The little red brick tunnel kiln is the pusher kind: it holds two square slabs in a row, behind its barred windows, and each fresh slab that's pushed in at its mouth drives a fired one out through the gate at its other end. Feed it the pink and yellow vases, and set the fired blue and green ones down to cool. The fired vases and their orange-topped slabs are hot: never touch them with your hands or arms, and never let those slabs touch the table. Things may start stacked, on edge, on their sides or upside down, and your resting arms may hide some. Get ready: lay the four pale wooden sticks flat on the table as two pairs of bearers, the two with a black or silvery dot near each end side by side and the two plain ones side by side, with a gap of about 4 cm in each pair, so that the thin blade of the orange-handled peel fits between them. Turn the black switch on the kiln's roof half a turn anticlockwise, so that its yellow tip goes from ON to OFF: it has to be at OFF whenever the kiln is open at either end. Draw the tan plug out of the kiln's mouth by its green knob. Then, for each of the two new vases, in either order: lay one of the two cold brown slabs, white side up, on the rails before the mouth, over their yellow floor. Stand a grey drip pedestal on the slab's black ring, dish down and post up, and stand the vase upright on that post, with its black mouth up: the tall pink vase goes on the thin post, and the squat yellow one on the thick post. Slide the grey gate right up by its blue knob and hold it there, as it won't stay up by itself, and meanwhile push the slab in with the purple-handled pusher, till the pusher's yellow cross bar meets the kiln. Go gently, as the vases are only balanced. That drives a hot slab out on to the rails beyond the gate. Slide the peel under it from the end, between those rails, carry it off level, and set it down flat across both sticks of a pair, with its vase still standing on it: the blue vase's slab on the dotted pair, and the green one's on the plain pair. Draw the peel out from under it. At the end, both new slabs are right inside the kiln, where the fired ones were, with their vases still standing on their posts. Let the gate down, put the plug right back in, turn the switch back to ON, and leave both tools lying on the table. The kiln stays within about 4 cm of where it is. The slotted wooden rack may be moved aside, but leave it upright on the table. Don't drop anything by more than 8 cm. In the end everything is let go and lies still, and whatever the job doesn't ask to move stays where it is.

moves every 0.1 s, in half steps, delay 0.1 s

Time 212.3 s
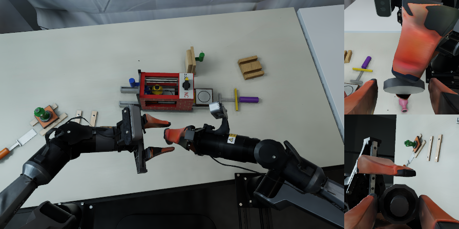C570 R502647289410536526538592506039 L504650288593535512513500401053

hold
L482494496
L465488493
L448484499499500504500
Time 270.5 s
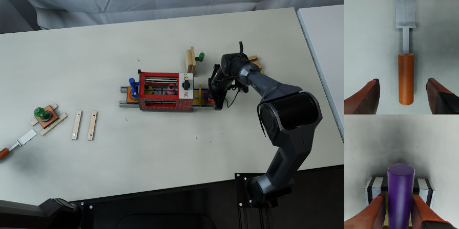C570 R542708341489599500498500400022 L359704289509599509569500427048

L514540502
L516534504
L515532506
L515526506
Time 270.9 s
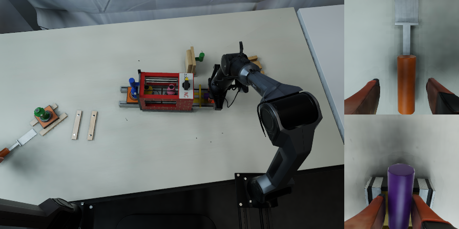C570 R542708341489599500498500400022 L359710288508599509569501428048

L515524508
L515522508
L515522506
L515522506
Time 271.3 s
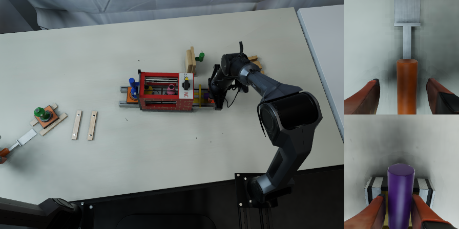C570 R542708341489599500498500400022 L360713289508599509569501428048

L515518506
L515512506
L516506504
L516504504
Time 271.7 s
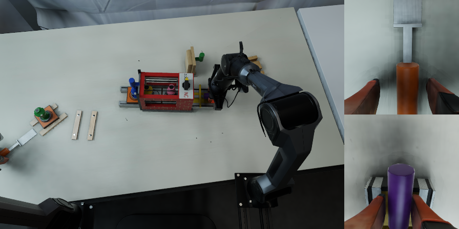C570 R542708341489599500498500400022 L360715289508599509569501428048

L514504504
L512502504
L508502503
L504502501
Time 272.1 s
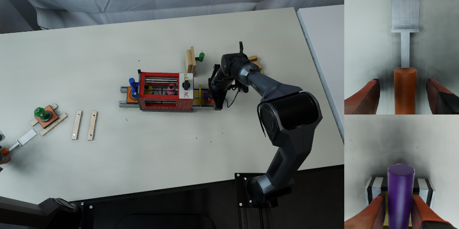C570 R542708341489599500498500400022 L361715289509599509569500428048

hold
hold
hold
L500500500500500498463
L500500500500500500463
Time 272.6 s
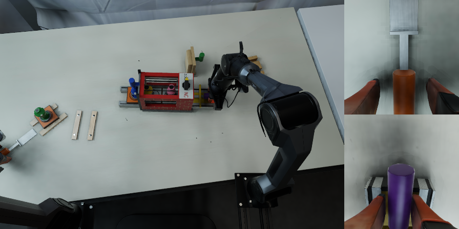C570 R542708341489599500498500400022 L362716290509599509569500427041

L500500500500500500478
L498498500500500500491
L498498500500500500490
L498500500500500500490
L506472497
L515444496500502502490
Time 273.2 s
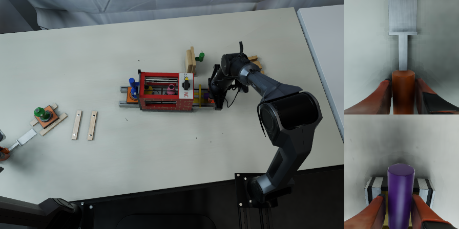C570 R542708341489599500498500400022 L362716290510599509569500427022

L544416500503508506490
L568400506507514511490
L591404517508522513490
L600412524510526514490
